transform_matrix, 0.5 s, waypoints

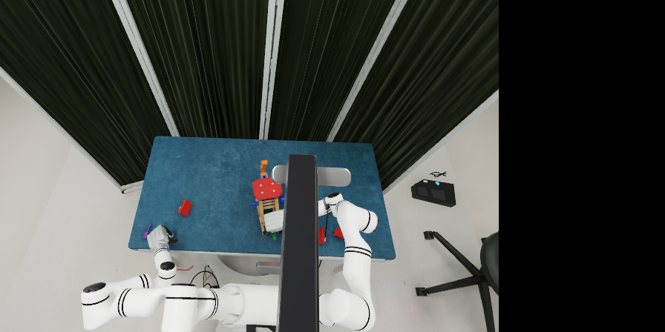R 296 -53 90, -24 -5 -97, -22 98 0, 41, tips -9 71 133, -8 133 140, -15 90 84, -33 89 79, -52 94 76. L 264 389 70, 16 -41 -90, 68 71 -20, 29, tips -7 67 135, -5 119 142, 5 84 86, 23 85 82, 42 91 79. Camera -11 51 1268, 48 1 -88, 4 -100 1
right matrix: -0.946 -0.220 -0.239 0.296 -0.214 0.975 -0.052 -0.053 0.245 0.001 -0.970 0.090; gripper: 0.041; thumb: -0.009 0.071 0.133; index: -0.008 0.133 0.140; middle: -0.015 0.090 0.084; ring: -0.033 0.089 0.079; little: -0.052 0.094 0.076
left matrix: -0.716 0.678 0.163 0.264 0.574 0.706 -0.415 0.389 -0.397 -0.203 -0.895 0.070; gripper: 0.029; thumb: -0.007 0.067 0.135; index: -0.005 0.119 0.142; middle: 0.005 0.084 0.086; ring: 0.023 0.085 0.082; little: 0.042 0.091 0.079

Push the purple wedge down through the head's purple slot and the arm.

right matrix: -0.946 -0.219 -0.239 0.296 -0.213 0.976 -0.052 -0.053 0.245 0.002 -0.970 0.090; gripper: 0.047
left matrix: -0.791 0.287 0.541 0.248 0.209 0.957 -0.202 0.511 -0.576 -0.047 -0.816 0.068; gripper: 0.027; middle: 0.006 0.084 0.087
